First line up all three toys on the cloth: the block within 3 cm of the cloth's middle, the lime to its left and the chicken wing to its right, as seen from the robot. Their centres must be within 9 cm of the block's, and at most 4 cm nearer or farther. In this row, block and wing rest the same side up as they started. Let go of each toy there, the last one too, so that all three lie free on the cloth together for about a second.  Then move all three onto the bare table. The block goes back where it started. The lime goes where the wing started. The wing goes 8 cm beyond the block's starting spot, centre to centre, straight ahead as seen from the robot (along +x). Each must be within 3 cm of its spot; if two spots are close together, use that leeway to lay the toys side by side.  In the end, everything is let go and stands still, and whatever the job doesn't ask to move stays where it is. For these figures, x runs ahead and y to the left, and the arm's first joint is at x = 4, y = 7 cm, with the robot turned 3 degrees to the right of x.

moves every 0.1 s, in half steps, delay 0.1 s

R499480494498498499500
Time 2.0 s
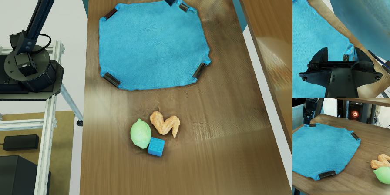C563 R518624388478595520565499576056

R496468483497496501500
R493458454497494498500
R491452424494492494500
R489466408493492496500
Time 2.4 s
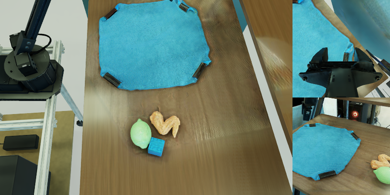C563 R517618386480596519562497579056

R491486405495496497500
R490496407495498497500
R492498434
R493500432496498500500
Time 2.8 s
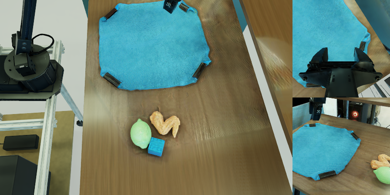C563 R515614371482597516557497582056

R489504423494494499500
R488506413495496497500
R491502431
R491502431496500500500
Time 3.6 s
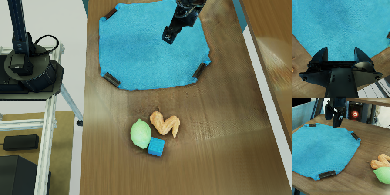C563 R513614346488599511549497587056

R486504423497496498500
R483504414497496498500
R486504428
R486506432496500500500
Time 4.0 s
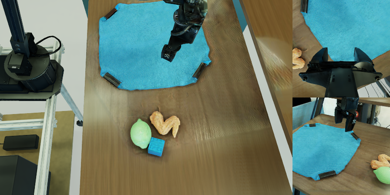C563 R511614334491599509545496589056

R484506424494496499500
R482504416497496498500
R484506431
R484506431496500500500
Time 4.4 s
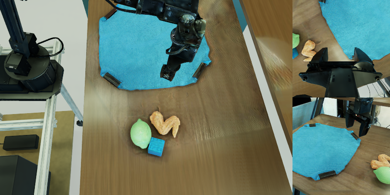C563 R510613322494600506540497592056

R483506426496496500500
R481506417497496498500
R482506437
R482508437497500501500
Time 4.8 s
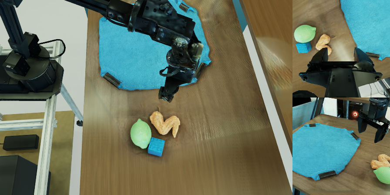C563 R509613309497600504536497593056

R483508428497494501500
R480510429497498501500
R481514425497500501500
R483518433499498502500
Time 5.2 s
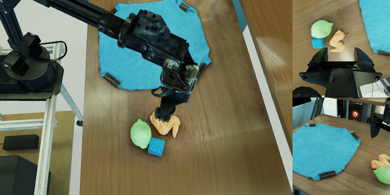C563 R507613299500600502531498595056

R484520443499500502500
R485522453499500502500
R488522462
R488524469500500504500
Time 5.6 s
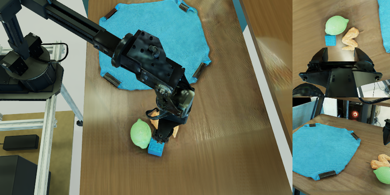C563 R506614290502600500529499596056

R488522474
R488518481
R490522486501500506500
R490524489
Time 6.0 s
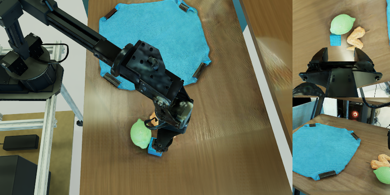C563 R505616287503600500529500596056

R491528492
R489528491
R488522493
R486520492
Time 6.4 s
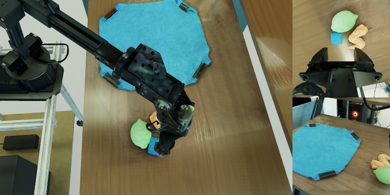C563 R506617286505600498528500596056

R487516494
R489514495
R489516495
R487516494
R488514493
R489516495
R489514495
R487514494
R487516494
R489516495
R489514495
R489514495
R480522490502502504494
R475526487501502506494
R472526485503502507491
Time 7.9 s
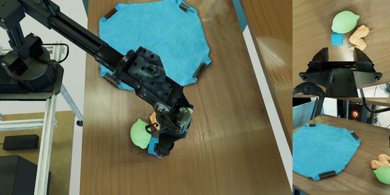C563 R506619285504600498528500596052

R477518488501502506494
R481520493
R487522494
R487526494
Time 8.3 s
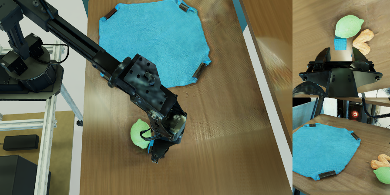C563 R504622284504600499528500596045

R488526497
R486522496503502507500
R486516496504502505500
R488516497
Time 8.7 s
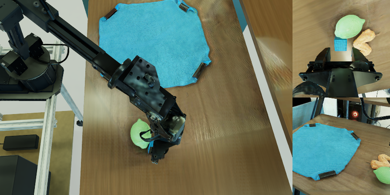C563 R504623284504600498528501596045

R488514497501502506500
R488514497501500506500
R488514497503500507500
R488514497503502507500
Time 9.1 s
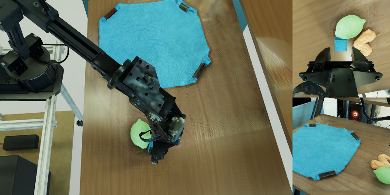C563 R504623283504600498529501596045

R488514497503502507500
R488512497
R489514498
R488514497
R488514497
R488512497
R483520497503502507500
R478530498505502510500
R480526497504502509500
R486526496503500507500
R486528496503500507500
R486532496503502507500
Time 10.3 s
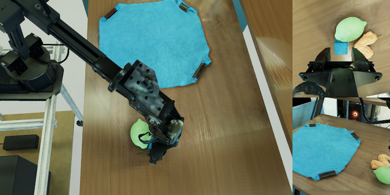C563 R503626284503600499529500596045

R486530496503502507500
R486528496503502507500
R486528496501502506500
R485528498503500507500
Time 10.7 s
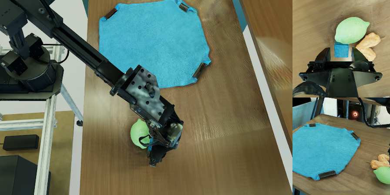C563 R503629283503600499529500596045

R485520498503500507500
R485516498503502507500
R488514497
R488514497
R486514496
R486514496
R486514496
R487514499
R487514499
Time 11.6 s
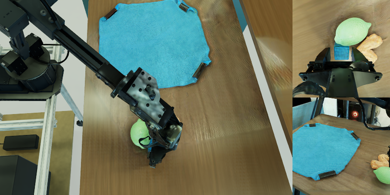C563 R503630283502600499529500596045

R489510498
R491508499
R489508498
R491510499
R491508499
R489510498
R491508499
R492508497
R491510499
R491510499
R489508498
R491508499
R492508497501500503494
R490508496501500503494
R491508499502500504488
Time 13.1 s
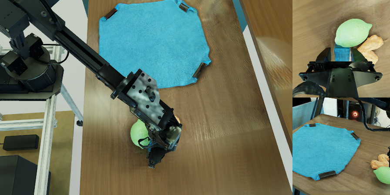C563 R502631283502600500529500596041

R491508499502500504488
R493508500501500503488
R492508497501500503488
R491508499501500503488
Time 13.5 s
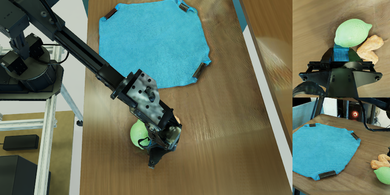C563 R502631283502600500529500596028

R491508499501500503494
R492506497502500504494
R491488499502500504494
R491468499501500503504
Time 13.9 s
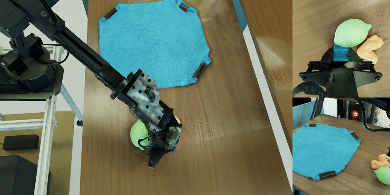C563 R502631283502600500529500596028

R492440505
R496418507499498502500
R499434532498494499500
R498464560498492499500
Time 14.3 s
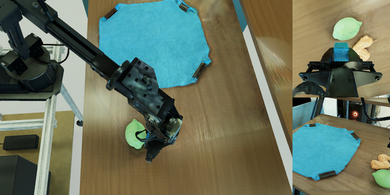C563 R501621285499600501528499596028

R499478577499490502500
R500488557499492502500
R500494554499492502500
R497498566499492502500
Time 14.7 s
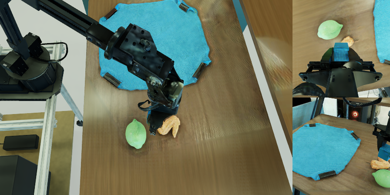C563 R502617296500600501522499597028

R496498578499490502500
R499496558498492499500
R498498556500492500500
R499498566500492500500
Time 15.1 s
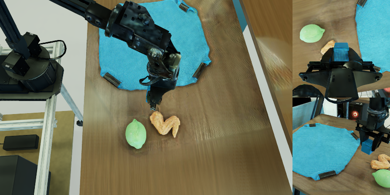C563 R501617308499600501518499598028

R499500577499490502500
R499500558499490502500
R498498556498490499500
R497500566498492499500
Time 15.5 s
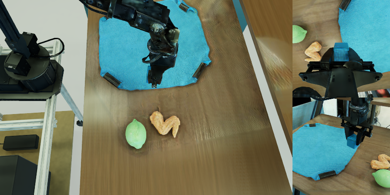C563 R502617320499600502513499599028

R496500578499490502500
R497498557499490502500
R496502556499490502500
R495502565499492502500
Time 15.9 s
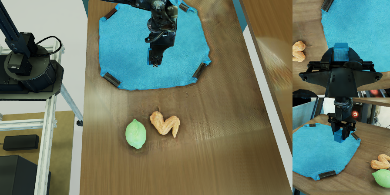C563 R502617332500600501508499600028

R495502577499490502500
R496502552499490502500
R498510548498490499500
R496516559497492501500
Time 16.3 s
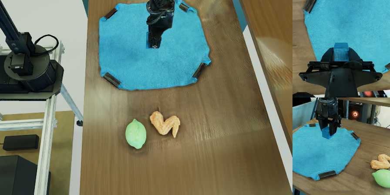C563 R502617344500600502503498600028

R497516557499492502500
R496530552499490502500
R496542540498492503500
R494538532499494506500
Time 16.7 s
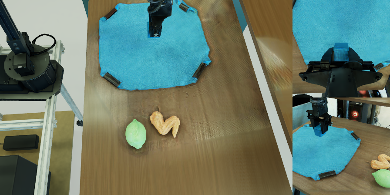C563 R502619354502600502498498600028

R493538519497496505500
R494536510498496503500
R494532506
R494528501
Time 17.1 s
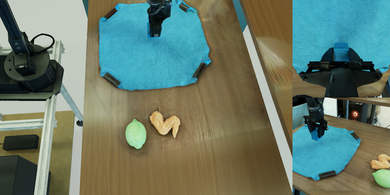C563 R502625358502600502495498600028

R494522499
R494520499
R496520500
R494524499
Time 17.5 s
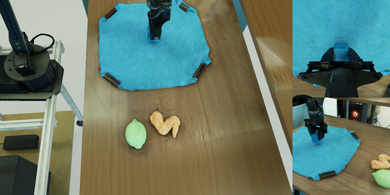C563 R502628358502600502495498600028

R494524499498498503500
R494516499
R494510499
R495508497
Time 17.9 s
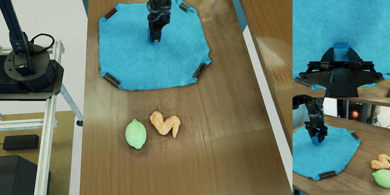C563 R502630359502600502495498600028

R495506497
R495508497
R495508497
R497506498
R497506498
R495508497
R495508497
R495508497
R495508497
R495508497
R495506497498500503528
R495504497498500503528
R495484497498500503518
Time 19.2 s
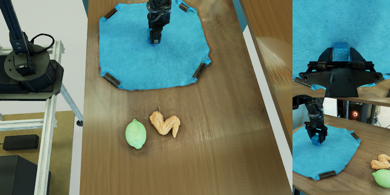C563 R502630359502600502495498600044

R497466498
R496446476499504502500
R502428459500508500500
R504444437499510497500
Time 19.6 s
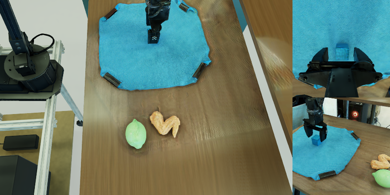C563 R501625357497600501496499600055

R506472422499512497500
R503484415500514500500
R499490438499510502500
R499494438499510502500
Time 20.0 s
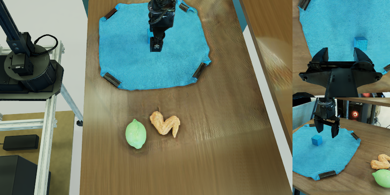C563 R502619344500600501502499600055

R499498429499510502500
R500498417499512502500
R499498438499510502500
R497500440501512503500
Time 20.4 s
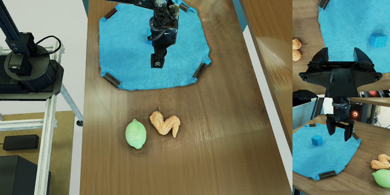C563 R503618332501600501506499600055

R499502429501510503500
R500500417501512503500
R496504441500510504500
R495508443500510504500
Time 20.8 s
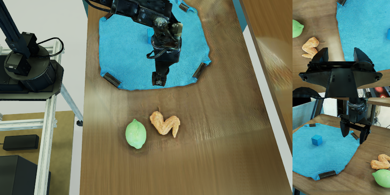C563 R504616320502600500512500599055

R498508435502510504500
R498508435502510504500
R496510434502512504500
R496512441502510504500
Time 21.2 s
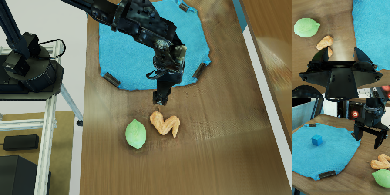C563 R505617309502600499516501599055

R495512447501508506500
R495518459501508506500
R496518469501506503500
R496518476
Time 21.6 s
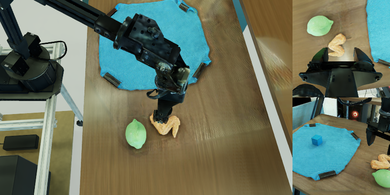C563 R505618301501600499520501598055

R498514477
R497512482501504503500
R496516491
R496518495
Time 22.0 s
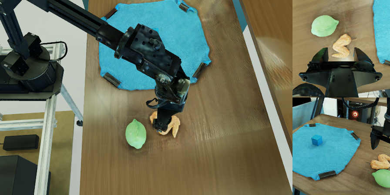C563 R505620297500600499521501598055

R498522496
R496524495
R496516495
R494512499
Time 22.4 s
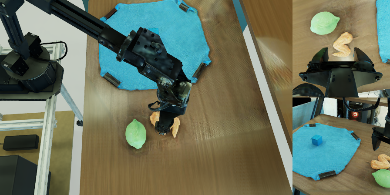C563 R506621297502600498522501598055

R494508499
R494510499
R494508499
R494508499
R494508499
R494510499
R494508499
R494508499
R494508499
R494508499
R494508499
R491524499503508502500
R491538499503514502500
R488534500502512504500
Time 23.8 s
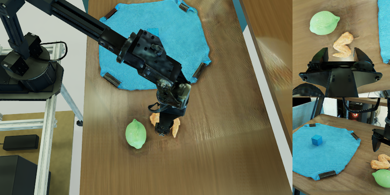C563 R506623296502600498523501597055

R490530501502510504500
R494530499502508504500
R493530500502506504500
R493530500502506504500
